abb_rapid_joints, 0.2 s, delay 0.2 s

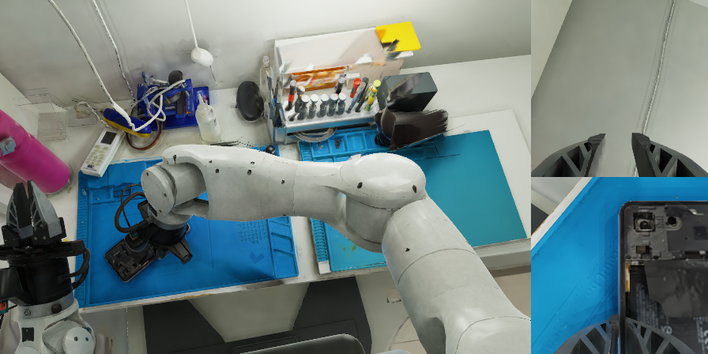R joints -33 -86 1 -72 6 27 59, 286 176 20, -25 38 -89, 84 54 -1, 4. L joints 131 -78 -105 -117 -44 -34 -25, 344 298 290, 89 -4 46, -17 -95 25, 17. Camera 99 -12 834, 36 -6 -93, -16 -99 0
T_ROB_R: MoveAbsJ [-33.1,-86.2,0.8,-72.2,5.9,26.9,58.5], vmax, fine, tool0;
T_ROB_R: g_MoveTo 3.7;
T_ROB_L: MoveAbsJ [131.0,-78.4,-105.2,-117.1,-44.1,-33.8,-25.0], vmax, fine, tool0;
T_ROB_L: g_MoveTo 16.9;

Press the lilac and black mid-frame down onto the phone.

T_ROB_R: MoveAbsJ [-33.3,-86.5,0.6,-71.6,5.9,26.8,58.4], vmax, fine, tool0;
T_ROB_R: g_MoveTo 0.0;
T_ROB_L: g_MoveTo 17.7;
